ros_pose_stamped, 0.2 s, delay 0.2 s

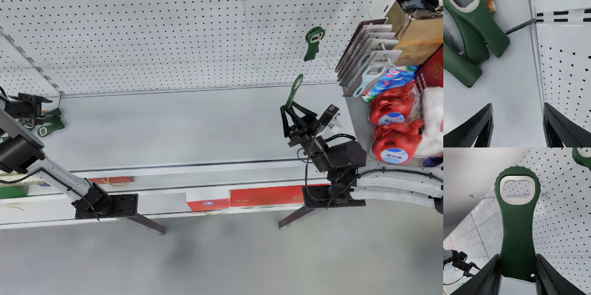R 172 -191 330, 75 54 38, 66 -65 -38, 36. L 345 614 108, 53 -21 -82, 79 -21 57, 52. Camera -187 -3 928, 39 -1 -92, -4 -100 -1
right_pose: {position: {x: 0.1721, y: -0.1909, z: 0.3297}, orientation: {x: -0.555, y: -0.055, z: -0.719, w: 0.415}}
right_gripper: {position: 0.0356}
left_pose: {position: {x: 0.3453, y: 0.6144, z: 0.1079}, orientation: {x: 0.763, y: 0.573, z: 0.157, w: 0.256}}
left_gripper: {position: 0.0524}

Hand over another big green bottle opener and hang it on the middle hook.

right_pose: {position: {x: 0.1669, y: -0.2187, z: 0.3398}, orientation: {x: -0.535, y: -0.091, z: -0.769, w: 0.339}}
right_gripper: {position: 0.0000}
left_pose: {position: {x: 0.3099, y: 0.6684, z: 0.0843}, orientation: {x: 0.756, y: 0.621, z: 0.110, w: 0.178}}
left_gripper: {position: 0.0527}
